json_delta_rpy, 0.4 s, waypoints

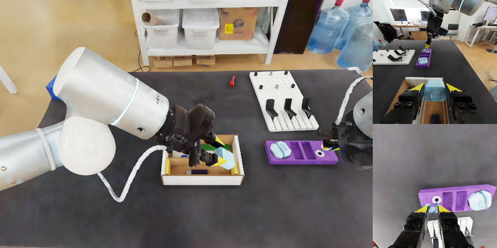R 563 -352 62, 34 -3 -94, 10 99 0, 17. L 509 -43 106, -2 -75 -66, -100 2 0, 42. Camera 173 35 595, 67 0 -75, -1 -100 -1

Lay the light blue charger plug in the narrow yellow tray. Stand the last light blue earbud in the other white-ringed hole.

{"right": {"position": {"x": -0.7, "y": 0.8, "z": -1.6}, "grip": 0.15}, "left": {"position": {"x": 1.9, "y": -1.0, "z": -7.3}, "rotation": {"roll": -0.1, "pitch": -0.3, "yaw": 0.0}, "grip": 0.36}}
